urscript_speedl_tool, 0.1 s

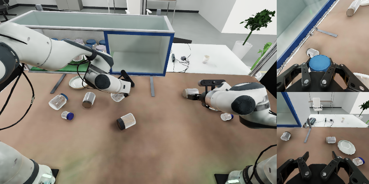R 372 562 543, 2 66 75, 100 -4 1, 88. L -73 640 671, 22 73 64, 59 42 -68, 70. Camera 822, 2 71 71, 100 -3 0

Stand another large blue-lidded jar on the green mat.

speedl(in_tool([0.000, 0.000, 0.000, 0.00, 0.00, 0.00]), a=5) # right
rq_move(0) # right
speedl(in_tool([0.038, -0.113, -0.141, 0.28, 0.12, -0.36]), a=5) # left
rq_move(79) # left
